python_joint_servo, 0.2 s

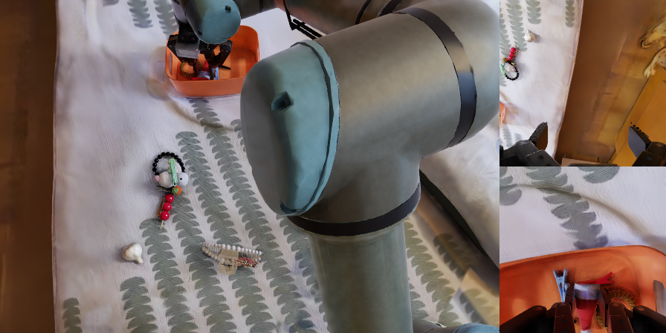R joints 90 -51 79 -118 -91 31, 712 -128 49, -1 0 -100, 50 87 0, 30. L joints 72 -126 111 -103 -82 -14, 375 321 430, 48 1 -88, 1 100 2, 88. Camera 144 3 760, 39 -17 -91, -39 -92 0
right.servo_j([1.574, -0.885, 1.370, -2.057, -1.584, 0.533])
right.gripper.move(0.030)
left.servo_j([1.265, -2.200, 1.938, -1.794, -1.426, -0.244])
left.gripper.move(0.088)

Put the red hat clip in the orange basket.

right.servo_j([1.574, -0.889, 1.367, -2.050, -1.584, 0.533])
right.gripper.move(0.037)
